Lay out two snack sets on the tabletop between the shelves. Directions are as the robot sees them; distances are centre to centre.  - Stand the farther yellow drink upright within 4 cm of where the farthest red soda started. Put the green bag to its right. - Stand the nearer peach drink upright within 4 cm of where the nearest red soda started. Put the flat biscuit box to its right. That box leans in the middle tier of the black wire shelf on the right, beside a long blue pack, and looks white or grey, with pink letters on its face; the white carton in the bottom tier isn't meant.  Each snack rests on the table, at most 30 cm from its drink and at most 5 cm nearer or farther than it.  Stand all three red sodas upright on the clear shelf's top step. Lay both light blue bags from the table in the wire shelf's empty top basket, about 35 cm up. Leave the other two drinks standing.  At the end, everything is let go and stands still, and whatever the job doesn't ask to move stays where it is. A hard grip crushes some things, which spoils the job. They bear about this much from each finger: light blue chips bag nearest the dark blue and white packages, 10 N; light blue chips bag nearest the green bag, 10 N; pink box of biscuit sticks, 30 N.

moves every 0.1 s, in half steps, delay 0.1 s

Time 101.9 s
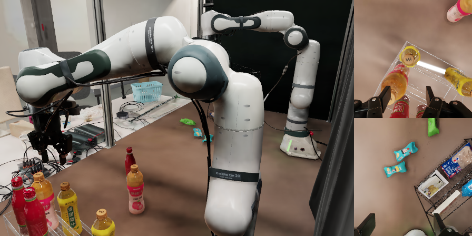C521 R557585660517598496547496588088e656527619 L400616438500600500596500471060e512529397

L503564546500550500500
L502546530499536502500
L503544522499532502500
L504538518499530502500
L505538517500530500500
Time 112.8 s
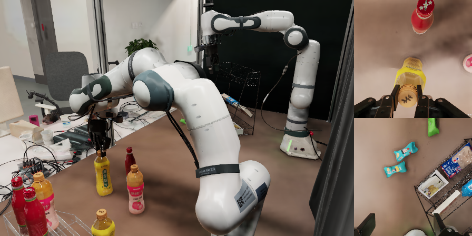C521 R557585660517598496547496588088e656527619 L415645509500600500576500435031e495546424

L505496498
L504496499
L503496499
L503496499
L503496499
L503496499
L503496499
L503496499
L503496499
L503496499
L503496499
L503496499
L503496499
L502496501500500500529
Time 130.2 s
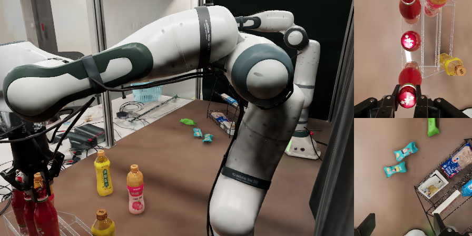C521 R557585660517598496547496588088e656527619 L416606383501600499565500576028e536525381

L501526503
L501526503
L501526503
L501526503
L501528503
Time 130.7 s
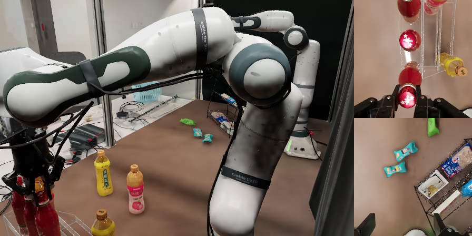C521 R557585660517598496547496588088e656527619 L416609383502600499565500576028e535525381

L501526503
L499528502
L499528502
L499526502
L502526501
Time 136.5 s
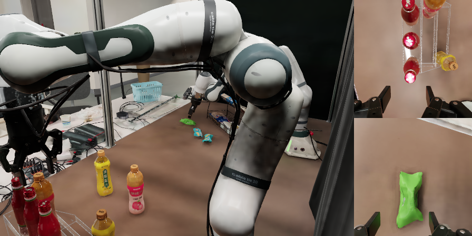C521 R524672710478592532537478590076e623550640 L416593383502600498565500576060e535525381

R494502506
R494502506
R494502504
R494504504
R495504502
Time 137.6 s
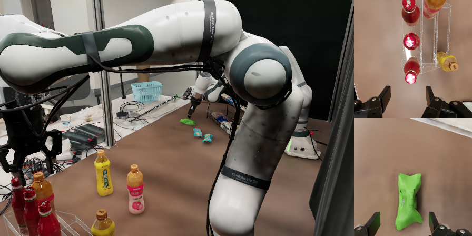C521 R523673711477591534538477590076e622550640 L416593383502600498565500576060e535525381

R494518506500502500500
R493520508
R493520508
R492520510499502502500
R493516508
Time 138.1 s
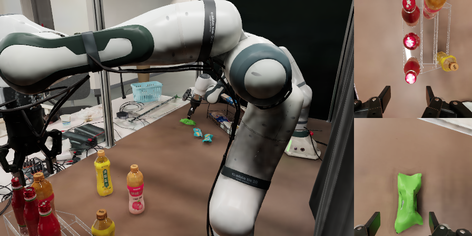C521 R523676712477591534539477589076e621552641 L416593383502600498565500576060e535525381

R493516508499504502500
R495516509
R495516509
R492518510
R492518510499504502500
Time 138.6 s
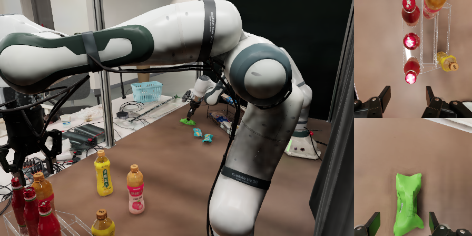C521 R522679713477591534540477589076e619554642 L416593383502600498565500576060e535525381

R492520510
R493518508
R493518508
R493516508
R493516508
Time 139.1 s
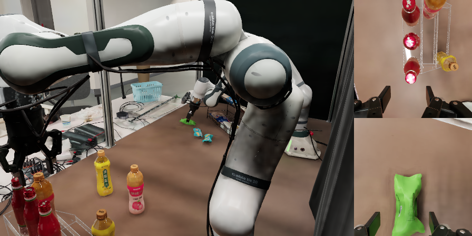C521 R521682714477591534541477588076e617557643 L416593383502600498565500576060e535525381

R495516509
R495516509
R495518509
R493516508
R493518508
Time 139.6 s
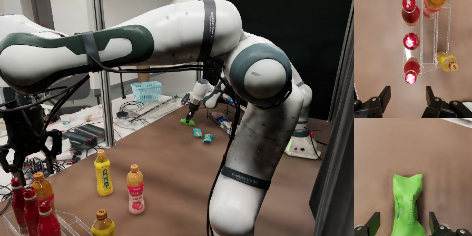C521 R520685715478591534541477588076e616559644 L416593383502600498565500576060e535525381

R492518510
R494516511
R494516511
R494518511
R494516511
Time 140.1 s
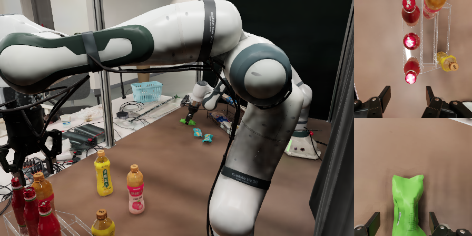C521 R520688716478591535541476588076e614562644 L416593383502600498565500576060e535525381

R494518511
R494518511
R496518511
R495518513
R495518513
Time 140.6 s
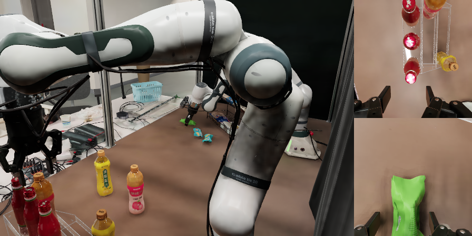C521 R519691717478591535540476588076e613564645 L416593383502600498565500576060e535525381

R495516513
R500500500500500500500
R500500500
hold
hold
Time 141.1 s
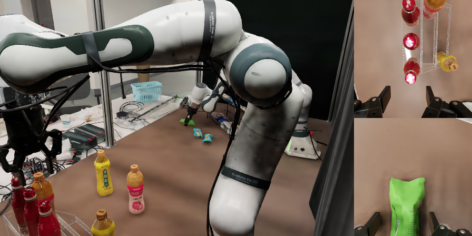C521 R518691718477591535540476588076e612565646 L416593383502600498565500576060e535525381

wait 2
R502496501500500500492
R502492501500500500492
R503488499500500500482
R504488499498500499490
R505488498498500499460
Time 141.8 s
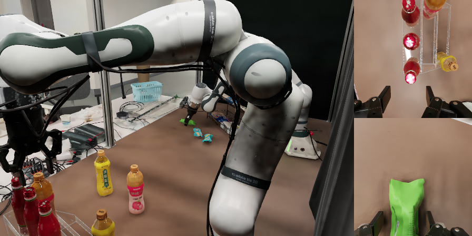C521 R517691718477591536541476588057e612565646 L416593383502600498565500576060e535525381

R505490498498500499460
R508490496498500499460
R508492496499500497460
R508492496499500497465
R508492496499500497465
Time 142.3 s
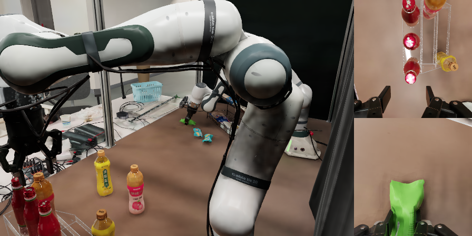C521 R517690718477590536541476588036e612565645 L416593383502600498565500576060e535525381

R508492496499500497465
R508492496
R508492496
R508492496
R506492496
R504468495
R504448495
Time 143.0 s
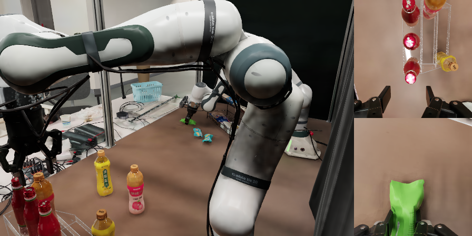C521 R518689719478591536541475588035e613563645 L416593383502600498565500576060e535525381

R503412492497494503490
R504386489494490504490
R495392454490488505490
R488406426490486505490
R481446404490486505490
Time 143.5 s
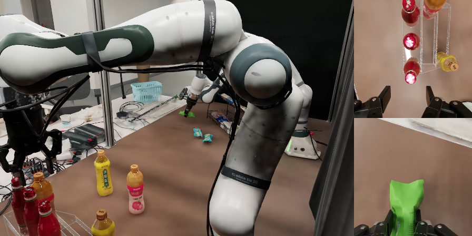C521 R515671717475590534536476590035e618556643 L416593383502600498565500576060e535525381

R476480394490486503490
R476502400490488503490
R474510406492490504490
R471508409492492504490
R469502415494492506490
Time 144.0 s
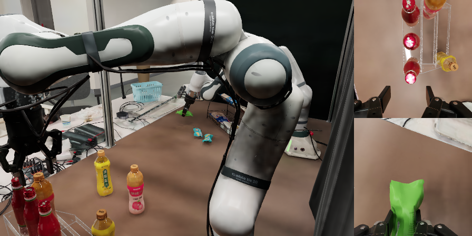C521 R509668698472591529528479594035e621551639 L416593383502600498565500576060e535525381

R467498414493494508490
R466496411491494507490
R469496415491496507490
R467496412491496507490
R466496410491496507490
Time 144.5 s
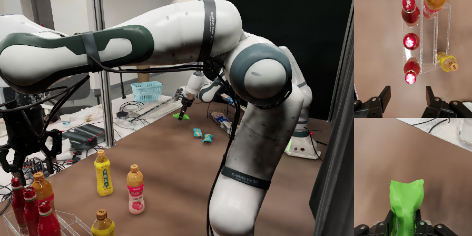C521 R503668683469592525521481596035e619550635 L416593383502600498565500576060e535525381

R467496414493496508490
R467496412493496508490
R466496411491494507490
R466498416491494507490
R464498415491496507490
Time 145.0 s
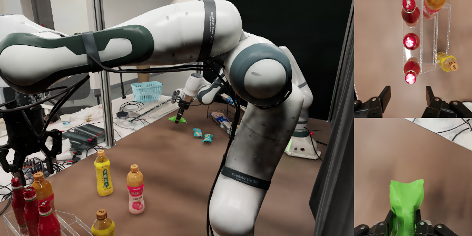C521 R497668666466592520514484598035e618550630 L416593383502600498565500576060e535525381

R460498414491496507490
R460498416493496508490
R456498414492496510490
R452498415490496509490
R450498421490496509490
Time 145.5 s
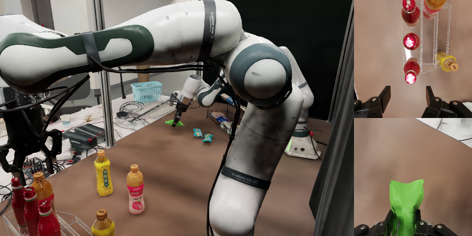C521 R492667649463592516508486599035e617550626 L416593383502600498565500576060e535525381

R446500419491496507490
R443504416491496507490
R444508419491496507490
R441512415491496507490
R441514415490496505490
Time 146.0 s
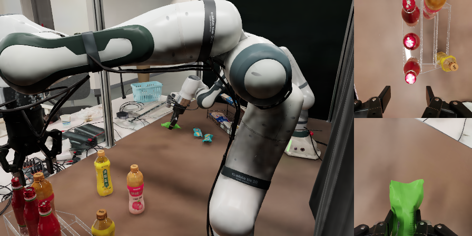C521 R486665634460591512502488599035e615551623 L416593383502600498565500576060e535525381

R440514419490496505490
R440514419490496505490
R438512417489496507490
R440512419490498505490
R439512415490498505490
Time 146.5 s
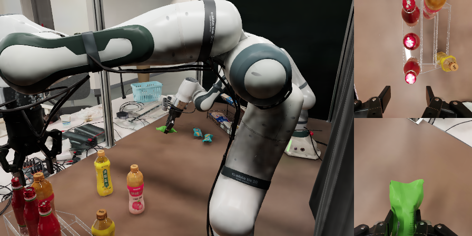C521 R480665618458590507495490599035e612555619 L416593383502600498565500576060e535525381

R438512412490496505490
R440512417490496505490
R439514415490496505490
R439514415490496505490
R440514419490496505490
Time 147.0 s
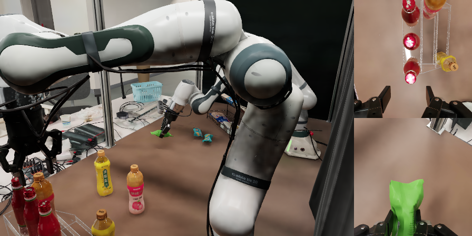C521 R473665602456590502489492599035e608559615 L416593383502600498565500576060e535525381

R438512417488496504490
R437512414488496504490
R438512417488496504490
R437512414490496505490
R437514414490494505490
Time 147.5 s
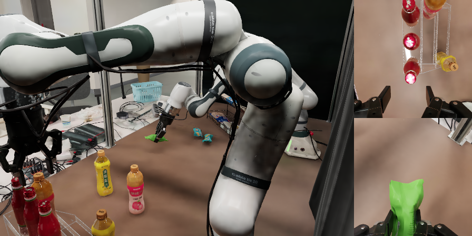C521 R466665586455589498483494598035e604565610 L416593383502600498565500576060e535525381

R438514417490494505490
R436516416488494504490
R436518416488494504490
R439520421488494504490
R441540428490494505490
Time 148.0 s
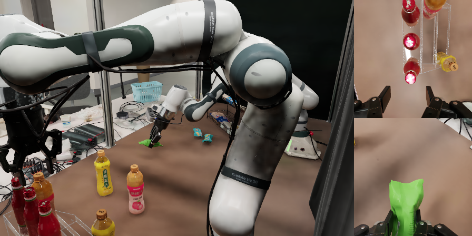C521 R460665569454589493478496597035e600574605 L416593383502600498565500576060e535525381

R442560435490496505490
R450578450490498505490
R455584465490500503490
R461576480492502504490
R464562489492504504490
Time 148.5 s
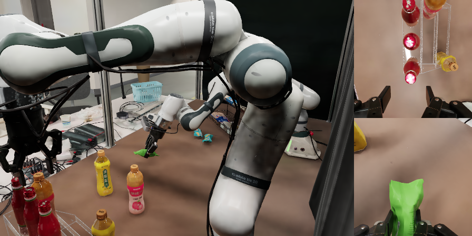C521 R456676559454588490475498597035e596587600 L416593383502600498565500576060e535525381

R468550495494504504490
R473540499494504504490
R476534502494504504490
R477530505495502502490
R479530505495502502490
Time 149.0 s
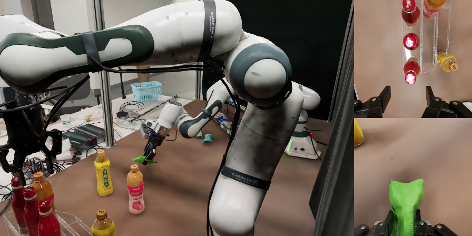C521 R454682557454588490475498597035e594595598 L416593383502600498565500576060e535525381

R480530508495502502490
R481532506494504504490
R483532505494504504490
R483524505494504504490
R481518506494504504490
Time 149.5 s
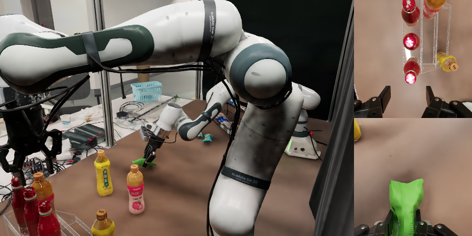C521 R454686557454588490475498597035e594598598 L416593383502600499565500576060e535525381

R479512505494504504490
R481510506494504504490
R481512506494504504490
R483514507494504504490
R483514507494504504490
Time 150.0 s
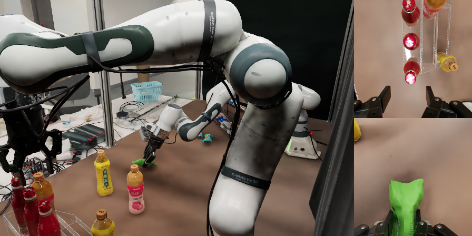C521 R454686557454588490475498597035e594599598 L416593383502600499565500576060e535525381

R485514507494504504490
R483514507494504504490
R483514507494504504490
R483514507494504504490
R483512507494504504490
R483512507494504504490
R483510507494502504490
R486508504494502504490
R486506504494502504490
R486504504495502502490
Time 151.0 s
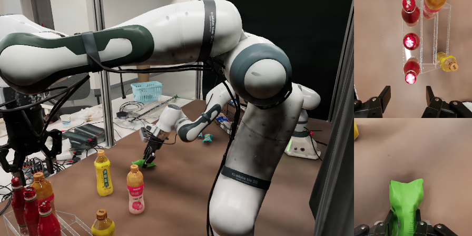C521 R453687558454588490476498597035e594600598 L416593383502600499565500576060e535525381

R486504504
R488504504
R489506502
R490506503
R490506503
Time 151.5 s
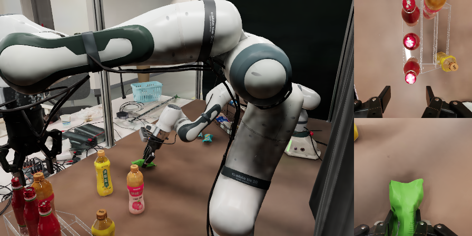C521 R453687558453588490476499597035e594601598 L416593383502600499565500576060e535525381

R490506503
R490506503
R490506503
R490506503497502503535
R490506503497500503536
R492504504497500503535
R492500504497500503527
R508474507497502503514
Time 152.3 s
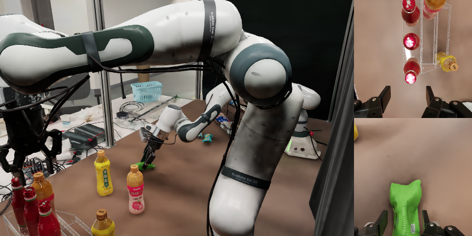C521 R453687558453588490476499597068e594599598 L416593383502600499565500576060e535525381

R524446511
R551422531496506499500
R579406551496512494500
R593420578495524490500
R603442594493532485500
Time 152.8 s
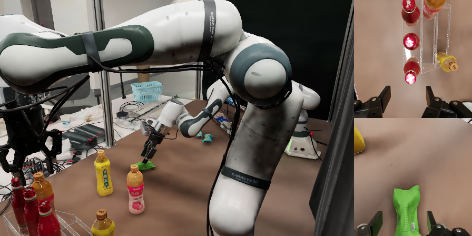C521 R455675560450586489479500598070e596588600 L416593383502600499565500576060e535525381

R601468593493536485500
R598482590490538486500
R595488587490538486500
R588488580489536488500
R586484579489538488500
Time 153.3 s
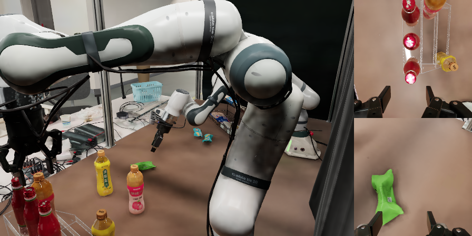C521 R467671576456590497500504600070e602569604 L416593383502600499565500576060e535525381

R586482581489540490500
R583482578489538490500
R585480579489538490500
R586480579489538490500
R585480577491538488500
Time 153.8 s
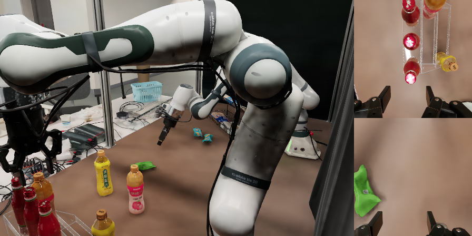C521 R476668591461592501523509597070e608559607 L416593383502600499565500576060e535525381

R587480578489538488500
R589480578489540488500
R586482575489538488500
R585482577491538488500
R588480576489540488500
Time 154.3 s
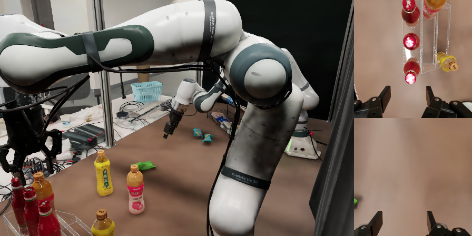C521 R487665606467594505544511589070e614552610 L416593383502600499565500576060e535525381

R583482572491538488500
R585482572491538488500
R587484573491540488500
R583486570489538490500
R585488572489538490507
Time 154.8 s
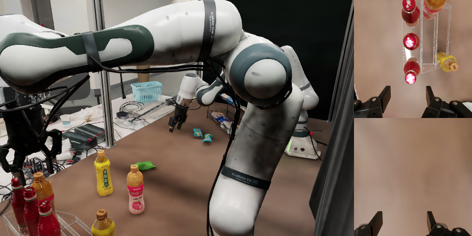C521 R497663620475597507564511576070e619546613 L416593383502600499565500576060e535525381

R584488574489540490507
R581490571491538490506
R582492569491538490500
R583496570491540490500
R581498565491538490500
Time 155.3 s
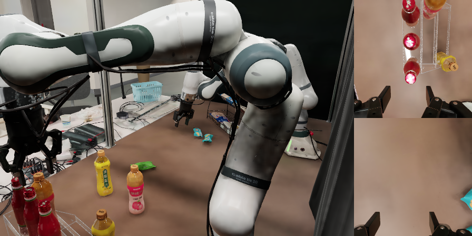C521 R507662635482598507580510560076e624543616 L416593383502600499565500576060e535525381

R580500567491538490500
R582500569491540490500
R578502566491538490500
R578504566491540490500
R578506566491540490500
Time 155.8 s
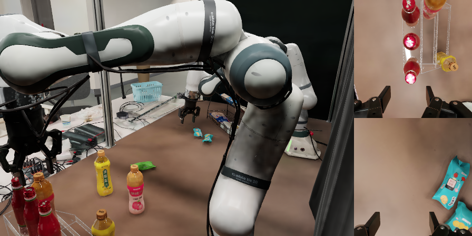C521 R517663649490599506591507540076e626541620 L416593383502600499565500576060e535525381

R575506563491538490500
R575506563491538490500
R571506557493536491500
R567504551493534491500
R558504540494530494500
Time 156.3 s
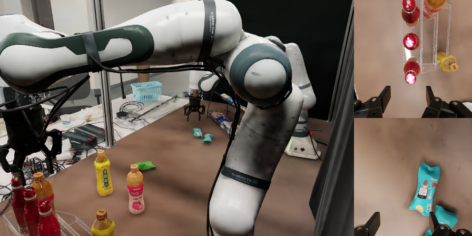C521 R527665663497600503598502520076e627541623 L416593383502600499565500576060e535525381

R548510527493524495500
R541516517495518496500
R535520510497514497500
R530522506497512497500
R526522505498512499500
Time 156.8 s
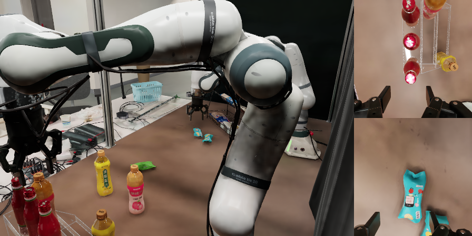C521 R532667667500600501599500512076e628541625 L416593383502600499565500576060e535525381

R523524508498512499500
R522526510498512499500
R519526511498510499500
R516524510500508500500
R512520508500508500500
